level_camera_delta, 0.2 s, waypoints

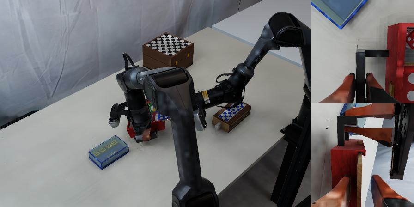R 31 776 905, -93 36 -6, -36 -93 3, 20. L -32 813 838, 19 98 -3, 6 1 100, 10. Camera 870, 0 63 78, 100 0 0

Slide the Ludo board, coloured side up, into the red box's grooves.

R502499496500498500501 L495500501501496501490
